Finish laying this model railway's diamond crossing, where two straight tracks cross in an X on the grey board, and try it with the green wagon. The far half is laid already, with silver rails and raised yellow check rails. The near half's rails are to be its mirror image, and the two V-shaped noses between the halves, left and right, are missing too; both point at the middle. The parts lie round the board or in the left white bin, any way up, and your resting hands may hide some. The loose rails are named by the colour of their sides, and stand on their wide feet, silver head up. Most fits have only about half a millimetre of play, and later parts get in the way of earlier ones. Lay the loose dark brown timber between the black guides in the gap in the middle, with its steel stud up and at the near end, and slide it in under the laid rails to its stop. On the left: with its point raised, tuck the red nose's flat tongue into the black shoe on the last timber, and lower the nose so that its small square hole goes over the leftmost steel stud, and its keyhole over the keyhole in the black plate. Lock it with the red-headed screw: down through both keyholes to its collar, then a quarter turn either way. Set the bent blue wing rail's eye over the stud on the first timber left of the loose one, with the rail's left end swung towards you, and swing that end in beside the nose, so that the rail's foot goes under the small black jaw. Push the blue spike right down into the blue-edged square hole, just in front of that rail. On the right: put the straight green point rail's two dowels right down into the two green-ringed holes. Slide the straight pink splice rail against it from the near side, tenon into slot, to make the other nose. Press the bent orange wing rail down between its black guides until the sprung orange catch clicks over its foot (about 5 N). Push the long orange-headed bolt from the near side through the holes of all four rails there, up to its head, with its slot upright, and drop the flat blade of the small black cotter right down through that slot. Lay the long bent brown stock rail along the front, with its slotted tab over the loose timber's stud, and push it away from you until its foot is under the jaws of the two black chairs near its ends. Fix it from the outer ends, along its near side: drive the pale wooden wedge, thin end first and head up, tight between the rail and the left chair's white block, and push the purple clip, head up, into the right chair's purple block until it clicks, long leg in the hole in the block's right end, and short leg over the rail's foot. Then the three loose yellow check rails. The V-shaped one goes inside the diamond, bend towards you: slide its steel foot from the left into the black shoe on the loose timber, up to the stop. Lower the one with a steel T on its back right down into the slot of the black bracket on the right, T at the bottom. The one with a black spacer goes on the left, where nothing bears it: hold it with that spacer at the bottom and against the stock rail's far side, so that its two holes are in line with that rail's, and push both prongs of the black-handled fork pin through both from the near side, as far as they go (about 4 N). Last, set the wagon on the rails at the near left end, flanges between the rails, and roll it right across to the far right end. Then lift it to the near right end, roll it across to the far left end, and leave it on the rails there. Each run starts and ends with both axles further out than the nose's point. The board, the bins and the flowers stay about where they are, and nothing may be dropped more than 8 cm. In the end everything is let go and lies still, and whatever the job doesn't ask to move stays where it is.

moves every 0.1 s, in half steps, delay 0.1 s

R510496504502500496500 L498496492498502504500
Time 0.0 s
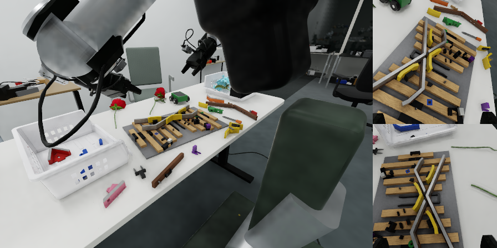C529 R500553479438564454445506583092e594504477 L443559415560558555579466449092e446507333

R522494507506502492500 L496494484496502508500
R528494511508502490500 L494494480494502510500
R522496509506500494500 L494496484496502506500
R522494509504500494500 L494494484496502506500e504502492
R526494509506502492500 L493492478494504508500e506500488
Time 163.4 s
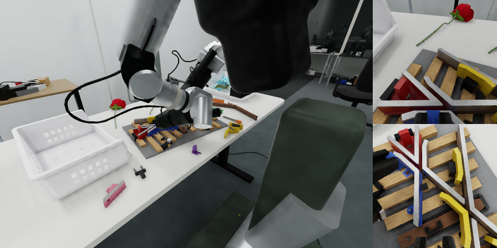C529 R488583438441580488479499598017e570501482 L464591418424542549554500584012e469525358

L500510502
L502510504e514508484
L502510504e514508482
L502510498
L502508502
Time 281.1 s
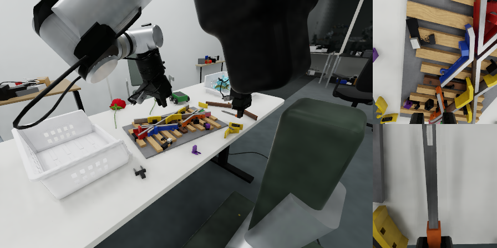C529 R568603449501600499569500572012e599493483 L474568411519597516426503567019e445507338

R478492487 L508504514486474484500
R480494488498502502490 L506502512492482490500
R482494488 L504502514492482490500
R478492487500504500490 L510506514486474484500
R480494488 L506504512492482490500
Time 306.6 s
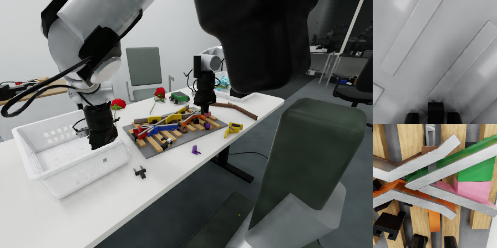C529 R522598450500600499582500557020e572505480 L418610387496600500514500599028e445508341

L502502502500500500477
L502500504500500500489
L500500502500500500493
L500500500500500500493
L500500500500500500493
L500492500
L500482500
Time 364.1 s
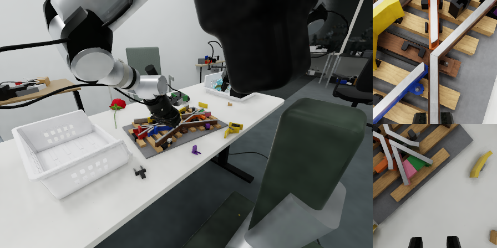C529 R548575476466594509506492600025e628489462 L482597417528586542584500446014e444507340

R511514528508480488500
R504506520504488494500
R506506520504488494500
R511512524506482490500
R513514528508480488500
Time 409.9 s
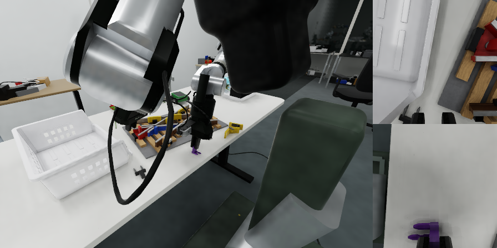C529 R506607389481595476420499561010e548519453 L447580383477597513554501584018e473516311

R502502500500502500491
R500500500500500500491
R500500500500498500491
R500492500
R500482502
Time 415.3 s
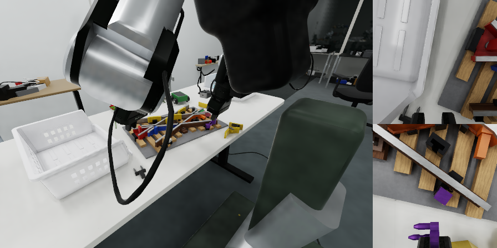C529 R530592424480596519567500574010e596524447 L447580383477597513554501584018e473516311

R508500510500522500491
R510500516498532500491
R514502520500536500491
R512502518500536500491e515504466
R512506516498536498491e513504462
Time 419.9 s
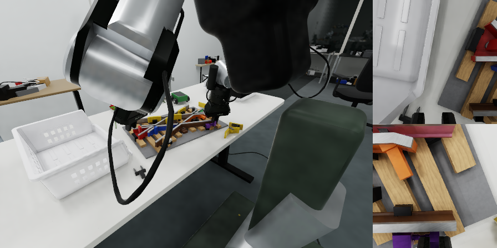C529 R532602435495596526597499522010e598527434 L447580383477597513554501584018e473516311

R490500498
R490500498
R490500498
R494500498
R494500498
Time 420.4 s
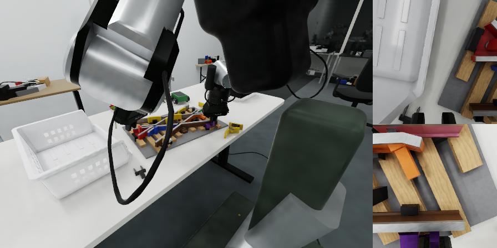C529 R530602434494596526597500522010e596528433 L447580383477597513554501584018e473516311

R492500498
R492500498
R492500498
R492500498
R494500498
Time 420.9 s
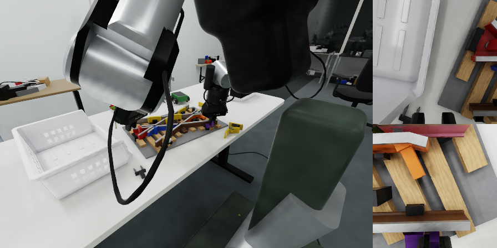C529 R529602434494596526597500522010e595528433 L447580383477597513554501584018e473516311

R494500498
R490500498
R492500498
R494500498
R492500498e488502510
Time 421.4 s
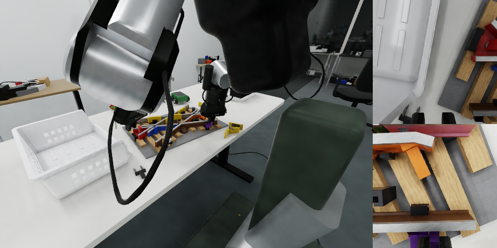C529 R528602434494596526597500522010e594528433 L447580383477597513554501584018e473516311

R494500498e488502512
R496500500
R496502500
R496502500
R500500500
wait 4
R500500500500500500514
R500500500500500500508
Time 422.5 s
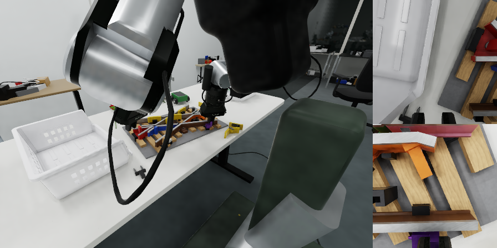C529 R527602434495596526597499523011e593528434 L447580383477596513554501584018e473516311

R500472494
R502446488
R502462492
R502490498
R504500502
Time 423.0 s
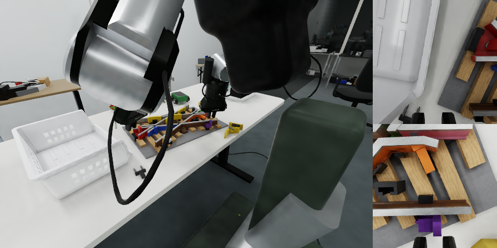C529 R527595432494596526597500522017e593528434 L447580383477596513554501584018e473516311

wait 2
R510496492498506498508
R516492482494514500508
R510492484494510500500
R512496484494512500500
R514498480492516502500
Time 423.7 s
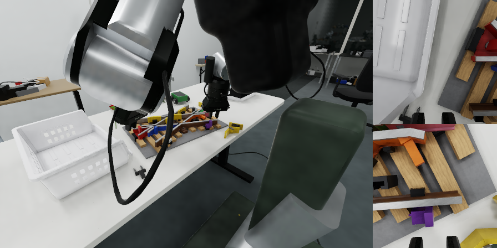C529 R530594430497597523599500516025e595528432 L447580383477596513554501584018e473516311

R517498476490518500500
R514498480492516500500
R514500480490516500500
R517502478490518500500
R517504476490520502500
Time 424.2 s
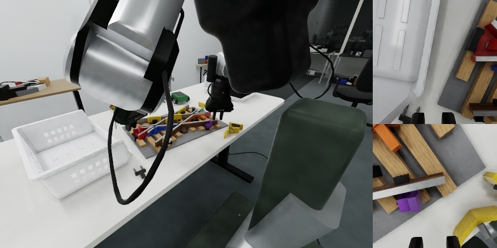C529 R534594425499599516600501501025e598527428 L447580383477596513554501584018e473516311

R512504482492514502500
R510504484494512500500
R510506484494514500500
R510508482492514500500
R512508484492512500500
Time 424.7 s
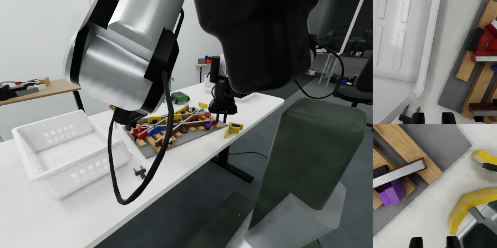C529 R537595421500600510599501488025e602526424 L447580383477596513554501584018e473516311

R510508486494512500500
R508504492496508500500
R506506492496506500500e504498506
R506506492496506500500e504498508
R506508494498506500500
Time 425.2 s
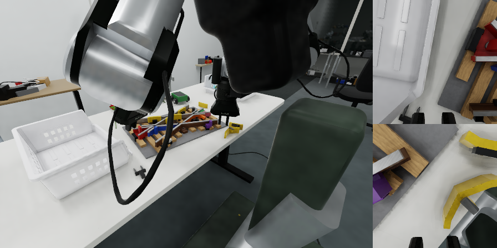C529 R539597418500600505598501480025e604525422 L447580383477596513554501584018e473516311

R506508494
R508506494498504500500
R506506494498504500500
R506506494498506500500
R506506494498506500500
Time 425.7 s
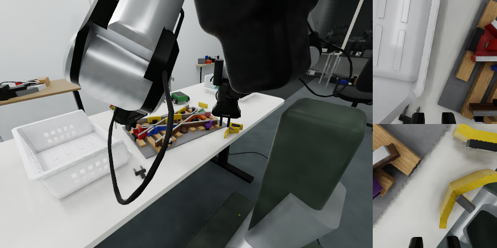C529 R540598416500600504597501476025e605525422 L447580383477596513554501584018e473516311

R506506494498504498500e500500512
R504506494498504498500e500500514
R504506498498502500500
R504506496498504500500
R508506496498504500500
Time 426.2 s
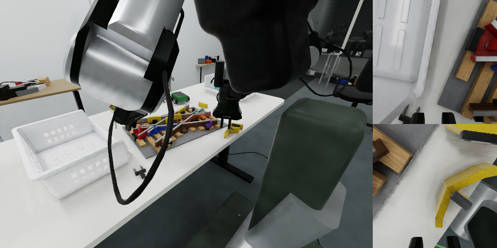C529 R541599415500600501596500472025e605524423 L447580383477596513554501584018e473516311

R506506496498504500500
R506506496498504500500
R504504498
hold
hold
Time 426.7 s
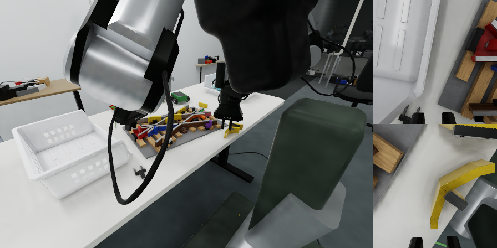C529 R542600414500600500595500470025e606524422 L447580383477596513554501584018e473516311

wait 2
R500512500
R500522500
R498524500
R494524498
R494524500
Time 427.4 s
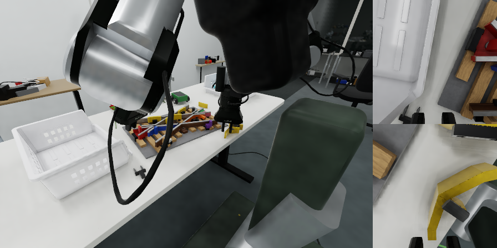C529 R543605414500600500595500470025e606524422 L447580383477596513554501584018e473516311

R496522500
R496514500
R496512498
R496512500
R496510500e492504514
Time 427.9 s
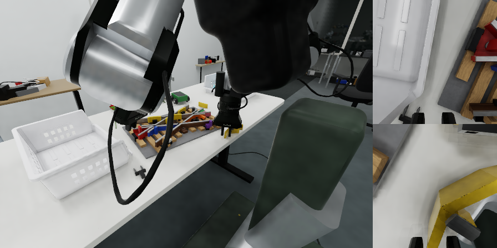C529 R543609414500600500595500470025e604525423 L447580383477596513554501584018e473516311

R496506500e492504516
R498504502
hold
R498500500500500500475
R498500500500500500475
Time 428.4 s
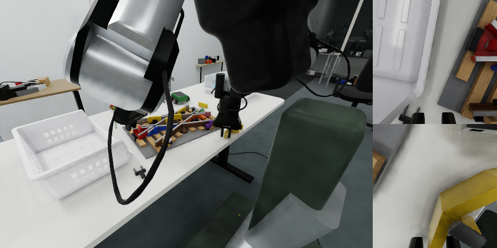C529 R543611414500600500595500469018e604525424 L447580383477596513554501584018e473516311

R498500500500500500489
R498500500500500500492
R498500500500500500492
R500500500500500500492
R500492500
R500482500
R500464500
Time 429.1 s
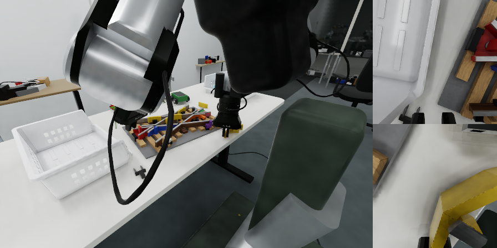C529 R542610414500600500595500469009e604525424 L447580383477596513554501584018e473516311

R502454498
R500470498
R502490500
hold
hold
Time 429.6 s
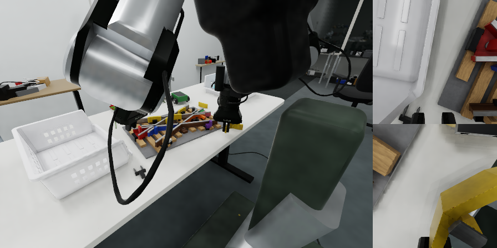C529 R542603414500600500595500469009e605524425 L447580383477596513554501584018e473515311

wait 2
R494490502498496506492 L504498506504500494500
R488480502496494514492 L508496512510500488500
R492486504498496510492 L502496508506500494500
R494486504498494508492 L504496504506500492500
R484480502496492514492 L510496510510502488500
R482476504494490518492 L506494510510502488500
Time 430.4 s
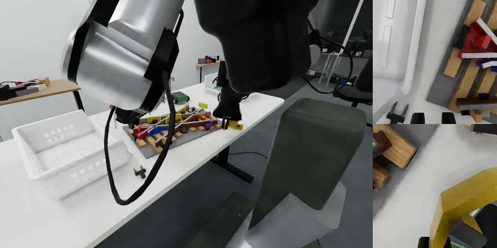C529 R539599414491600497596508474009e609523427 L450579386486597520554490584018e472515310

R488480506496492516492 L506496508508500488500
R488482508496492514492 L506494510510500488500
R486480504494490516492 L510494512510500488500
R482478508496490518492 L508494512510500488500
R486482506498492514492 L508496510510502490500
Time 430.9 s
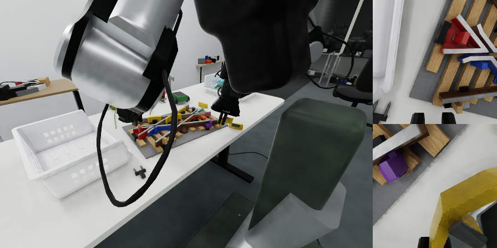C529 R535594415476597491596522482009e614519433 L453577390498596529552476582018e472514309

R486482506496492514492 L506496508508500490500
R482480504494492518492 L510494510510500486500
R482480508496490518492 L508492514512500486500
R486484506496492514492 L506496510508500490500
R484482508496492514492 L508496510508500490500
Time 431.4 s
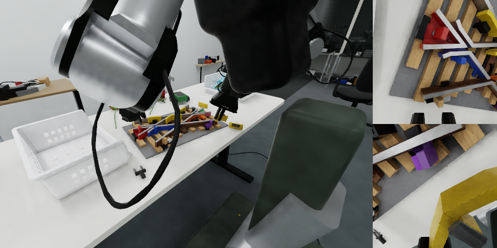C529 R531589416463592485593535488009e617516439 L456576393510592538549462578018e472513308

R480480508496490516492 L510492514512502486500
R478478511496490518492e509486522 L510492516512502486500
R484484508498492514492e508488514 L506496510508500490500
R484484506496494514492 L506494514510500488500
R480480504494492518492 L510492516512500486500
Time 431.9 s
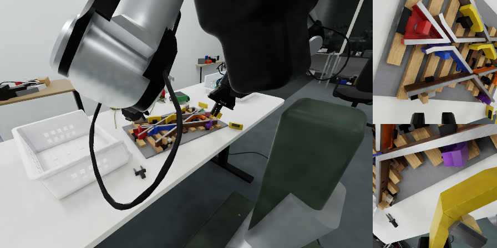C529 R526584417452585478588548494009e619513445 L459574396521586546545450574018e471513308

R480482510496490518492 L510492518512500486500
R486488508498492512492 L508494514510500490500
R486488508498492514492 L508494514510500490500
R480484506496490518492 L512492516512500486500
R480484510496488518492 L510492518512500484500
